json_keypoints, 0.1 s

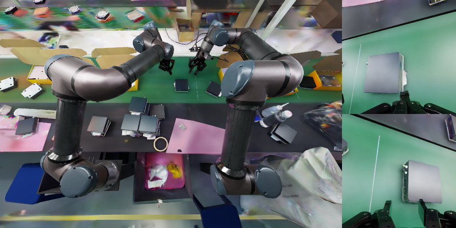R 694 -158 73, -36 36 -86, -5 91 41, 45. L 689 9 78, -33 -39 -86, -2 91 -41, 0. Camera 82 4 753, 37 0 -93, 0 -100 0
{"right": {"points": [737.9, -201.5, 175.9, 696.2, -188.1, 59.5, 692.7, -128.4, 86.1]}, "left": {"points": [729.2, 56.4, 180.7, 688.9, 18.6, 73.8, 689.2, 0.3, 82.0]}}

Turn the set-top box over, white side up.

{"right": {"points": [709.7, -201.7, 162.1, 667.0, -169.8, 53.8, 665.8, -146.5, 64.2]}, "left": {"points": [702.3, 52.1, 166.1, 662.1, 15.0, 58.9, 662.1, -3.3, 67.1]}}
